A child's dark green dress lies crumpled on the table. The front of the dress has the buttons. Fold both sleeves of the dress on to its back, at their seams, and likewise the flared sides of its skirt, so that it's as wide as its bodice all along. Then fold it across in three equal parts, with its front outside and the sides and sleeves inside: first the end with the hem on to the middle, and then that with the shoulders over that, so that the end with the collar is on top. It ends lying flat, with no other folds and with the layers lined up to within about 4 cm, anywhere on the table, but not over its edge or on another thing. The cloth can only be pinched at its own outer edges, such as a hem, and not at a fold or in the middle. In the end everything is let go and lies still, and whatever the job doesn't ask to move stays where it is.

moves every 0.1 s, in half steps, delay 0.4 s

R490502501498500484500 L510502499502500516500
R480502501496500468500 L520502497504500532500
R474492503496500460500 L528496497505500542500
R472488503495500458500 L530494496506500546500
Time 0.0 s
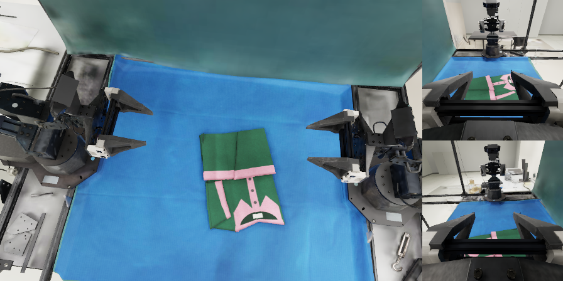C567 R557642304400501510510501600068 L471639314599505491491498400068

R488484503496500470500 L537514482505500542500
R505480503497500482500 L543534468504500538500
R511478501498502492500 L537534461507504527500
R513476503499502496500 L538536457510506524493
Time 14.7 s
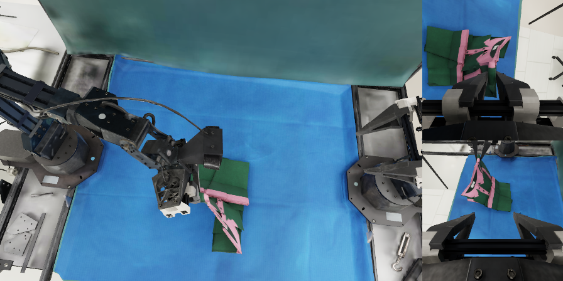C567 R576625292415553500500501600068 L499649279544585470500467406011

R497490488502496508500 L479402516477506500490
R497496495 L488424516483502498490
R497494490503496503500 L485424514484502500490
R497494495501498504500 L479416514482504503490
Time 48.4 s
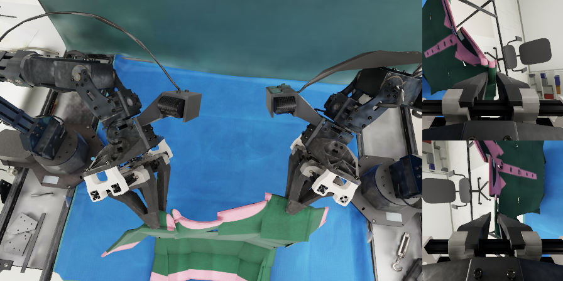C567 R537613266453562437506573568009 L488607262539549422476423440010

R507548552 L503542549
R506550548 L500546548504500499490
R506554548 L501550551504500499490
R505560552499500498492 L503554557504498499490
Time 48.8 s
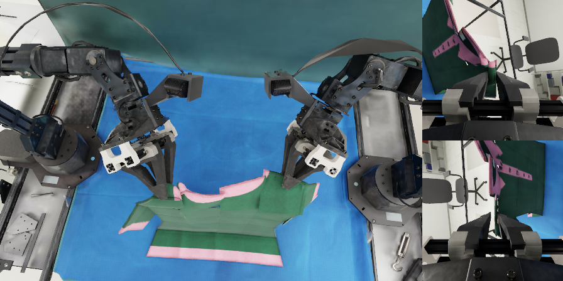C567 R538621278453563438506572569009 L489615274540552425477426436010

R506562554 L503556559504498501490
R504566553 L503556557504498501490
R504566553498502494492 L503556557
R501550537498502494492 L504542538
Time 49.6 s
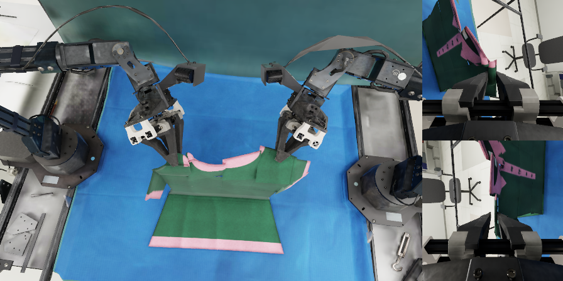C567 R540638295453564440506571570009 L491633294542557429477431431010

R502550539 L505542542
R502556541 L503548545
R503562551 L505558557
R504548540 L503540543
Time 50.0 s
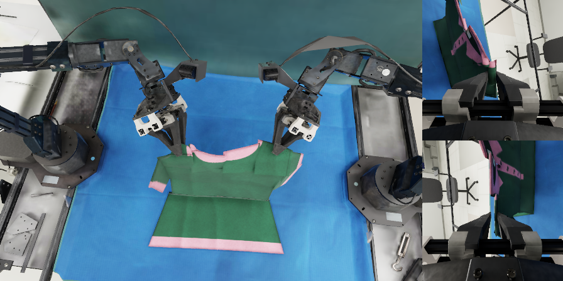C567 R541646302453564440506571571009 L492642302543558431478432430010

R504548538 L502540541
R504554540 L503548545
R506564548 L506556554
R506548538 L502538541
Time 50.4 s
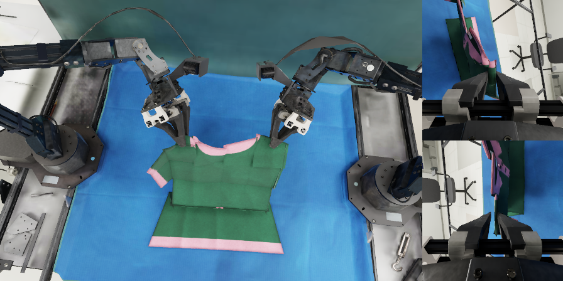C567 R542654309453564440506571571009 L492650311543558431478433429010

R507548535 L502540541
R506554540 L503546545
R508564547 L506556556
R507548535 L504538540
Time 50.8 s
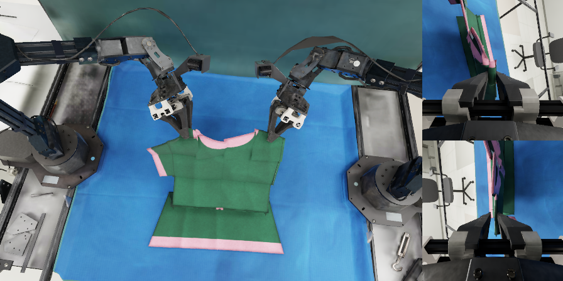C567 R543662317453564440506571571009 L493658319543559431478433429010

R510548537 L506536540
R513552540 L509540543
R515560548 L515548556
R510544539 L512530544
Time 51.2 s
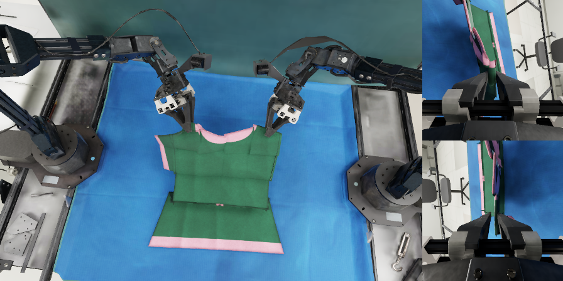C567 R544671324453564440506571570009 L494667327542558431479432430010

R512542536 L514532544
R513546540 L518538547
R517554549 L521546557
R512540538 L514530544
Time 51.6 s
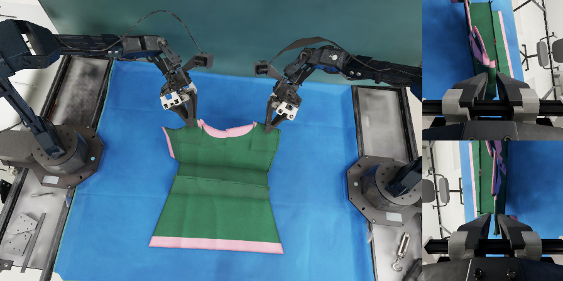C567 R546679330453564439507572570009 L495675335542558430479431430010

R514538538 L515532542
R516544539 L520536546
R520554546 L523546556
R518540537 L517530541
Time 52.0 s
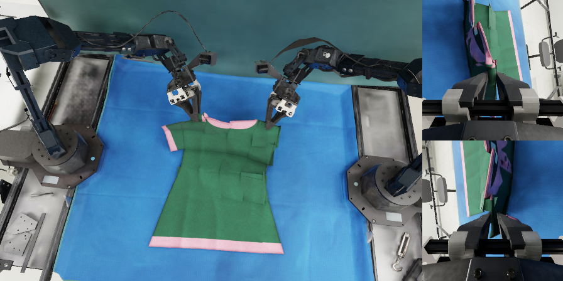C567 R548687337453564439507572569009 L498683343542558430479431431010

R517540533 L516532539502498499490
R516542531 L520536538502494499490
R516546531 L521538540502492499490
R515534527 L515526533500494500490
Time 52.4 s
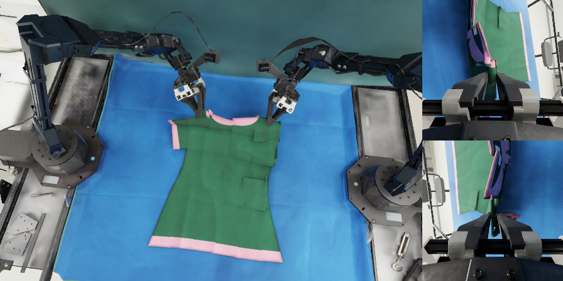C567 R551694344453564439508572569009 L501691351542558430479431431010

R511526520502500499492 L513522526500490500490
R508524514 L511520518501488502490
R507522513 L510520514501488504490
R507518513 L504522509502490506490
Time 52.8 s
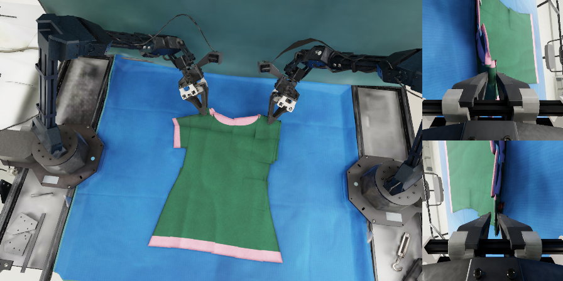C567 R553701348453564439507572569009 L503699356543559432483431430010

R507514511 L502522508501492504490
R508518508 L498522507501494504490
R508518508 L497524505502494506490
R510522506 L495524505503494505490
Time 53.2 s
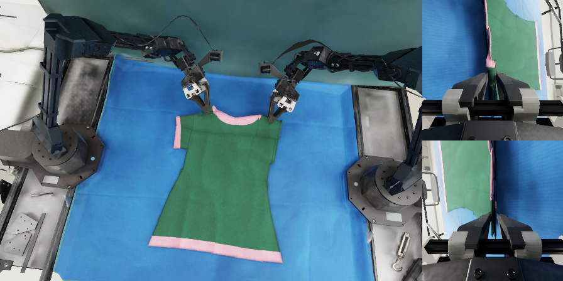C567 R554704350453564440507571570009 L506701359548559435489430429010

R510522506 L495524503503496505490
R509518504 L492520500
R507512504 L491514498
R507508502 L491510496
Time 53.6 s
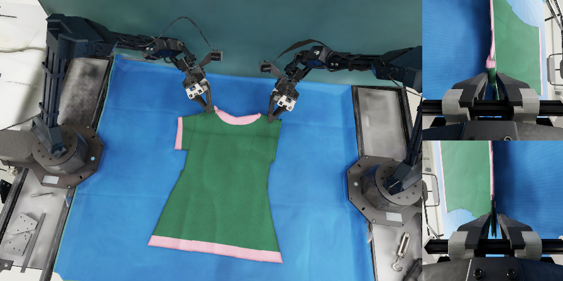C567 R554705351452564439506571570009 L507703361551559437494430429011

R507506502 L491508496
R507506502 L491506496
R505506503 L493504496
R504504501 L495502497
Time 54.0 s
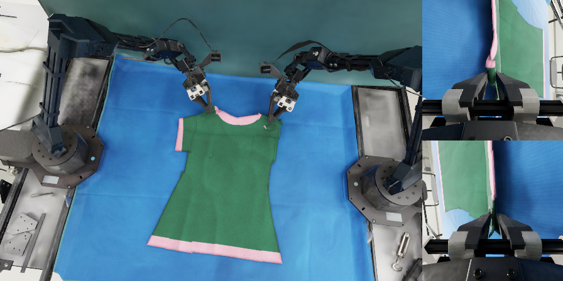C567 R555707351453564439507571570009 L507705361551560439495431428011

hold
hold
hold
hold
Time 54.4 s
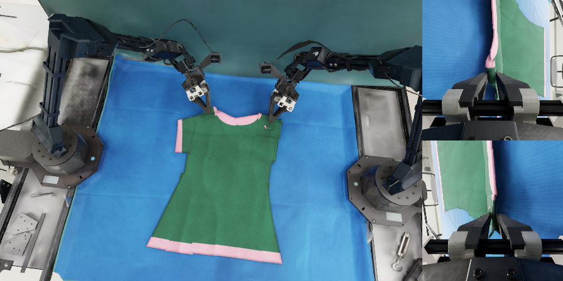C567 R555707351453564439507571570009 L506706361550561438496431428011

hold
hold
hold
R497472488508500500492 L500482494502500499490
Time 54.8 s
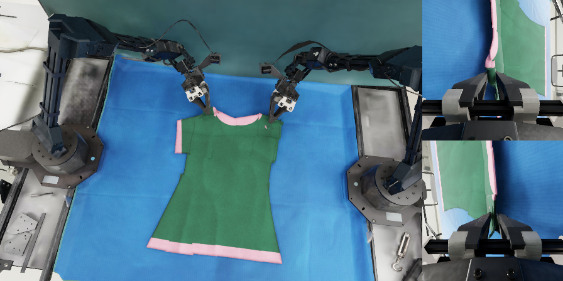C567 R555707351453564439507571570009 L506706361549561438496431428011

R493446475516500498492 L501466487506500498490
R490422463522500498492 L501452481510500497490
R486412454522498498492 L504444474510500497490
R488440464514498498492 L505456480508500498490
R488442462512498499492 L505458478506500498490
R489438457514500498492 L503456479506498498490
R490448463512500499492 L506462482505498497490
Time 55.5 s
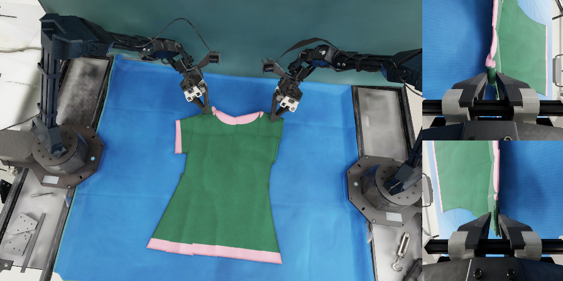C567 R555698348454571447508563577009 L505702359549564442496435424011

R488448462510498499492 L506464482505500497490
R490452463510500499492 L503466481506500498490
R489450459510500499492 L503464481
R491466467506500500492 L505472486
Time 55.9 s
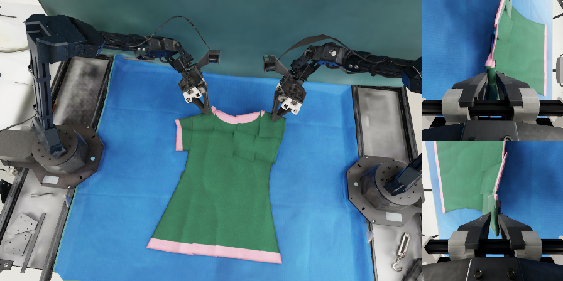C567 R553689343455576453508556582009 L505697356550567444495438422011

R493472473504500501492 L505476486501498498490
R496476476504500499492 L505478488
R493474473504500499492 L505478488503498497490
R493478475504500499492 L505478488
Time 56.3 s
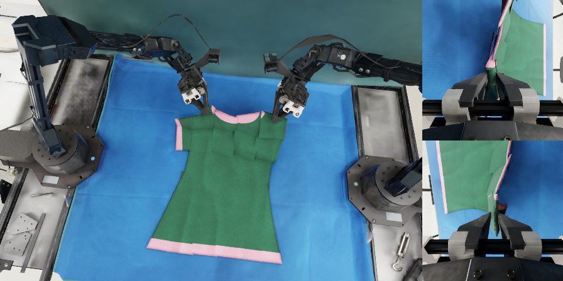C567 R552683339455579457508551585009 L504694354549568446495441420011

R494480477 L505480488
R494480479504500501492 L505480488
R494480479 L506482490499500498490
R494480479 L506482490
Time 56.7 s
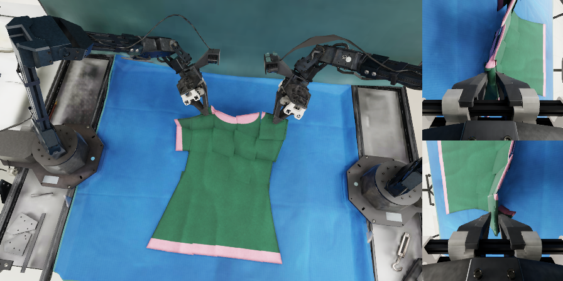C567 R552679337456580459509549587009 L504692353550569448495442419011

R495486481 L504484493
R496490485 L504486493
R496494486 L505486495
R497496488 L507486494
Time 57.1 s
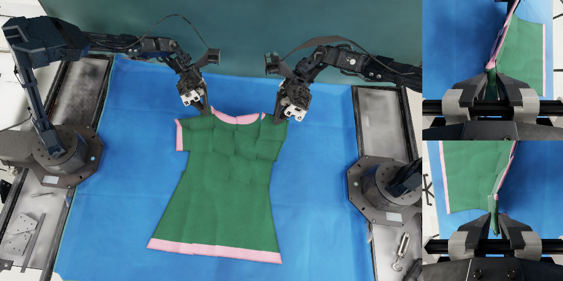C567 R551677335456581461509547588009 L504691352550569448495443418011

R497496488 L505488495
R497496488 L505488495
R498494492 L505488497
R499496496 L505492497
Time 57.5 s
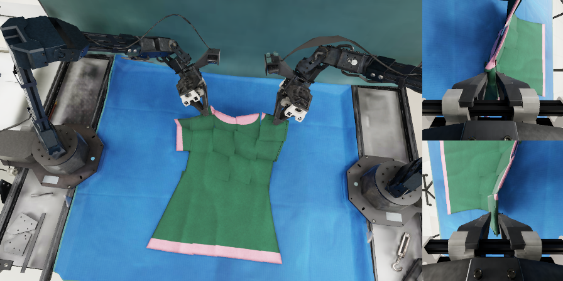C567 R551676335456581462509547588009 L504691352550569448494443418011

L504496499
L502496501
hold
L502496501
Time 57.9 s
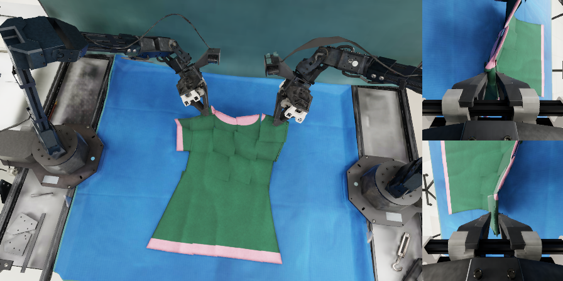C567 R551676333456581461509547588009 L505690351550569448495443418011

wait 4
R497510505 L500508508
R495518512498500499492 L496518516498500501490
R483528521494500500492 L483528521
R470536528490498501492 L468538527494498502490
R461538541490500503492 L456544530490498503490
R459540548490502503492 L447550528487498505490
R467550554486502504492 L450550523485498506490
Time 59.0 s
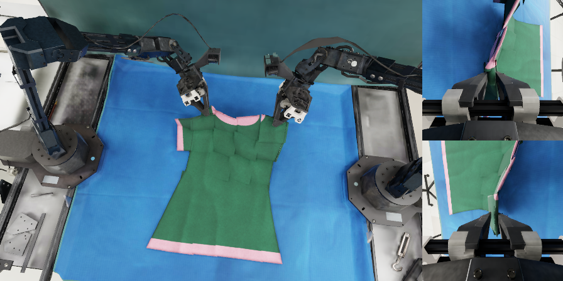C567 R550678333456580459509549587009 L504690351551568448493442419011

R476560558482502503492 L456552520485500506490
R486548549486502502492 L468542512487500505490
R494550547488502503492 L474538511489500505490
R497554544489500505492 L480534509491500504490
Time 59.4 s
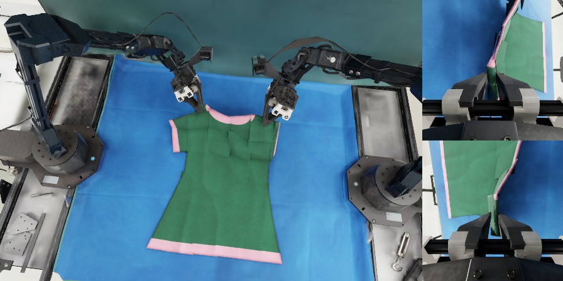C567 R543685339456577454508555583009 L498695357551566445494439421011

R501558543488500503492 L483532513490500503490
R501542537490502503492 L487526512492500502490
R502534531492502502492 L490522511494500502490
R500528525493500504492 L494520508
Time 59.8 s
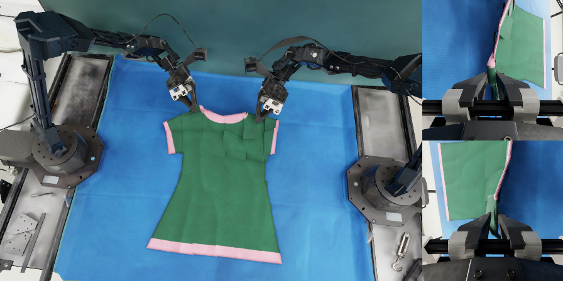C567 R542695345455572447508562578009 L495701359550564442495435424011

R502526524495500503492 L495518505
R502522524 L493518506
R504518522497502503492 L491518506
R503514520 L493516506496500501490
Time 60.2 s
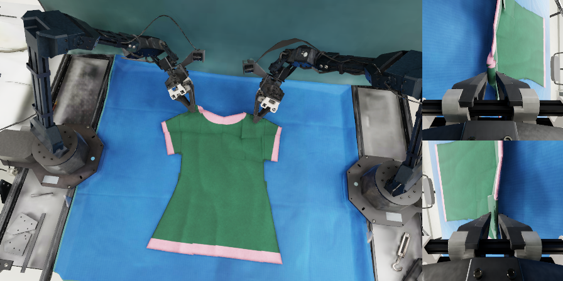C567 R542702349455568443508567574009 L494703361550562440495433426011

R503514520497500503492 L493516506
R501514520 L493516506
R503514520497502503492 L493514504
R505508517 L493512504
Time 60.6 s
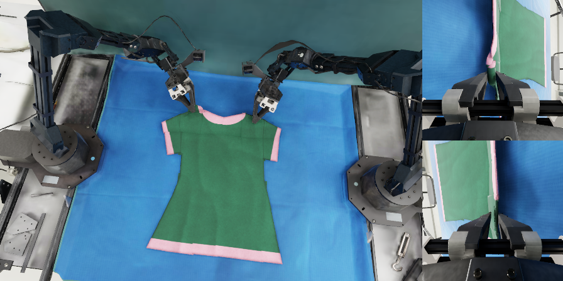C567 R542706350454567441508569572009 L494704362550562440495432427011

R504504515 L494510502
R504502514 L494510502
R503502512 L494510502
R505502511 L494510502
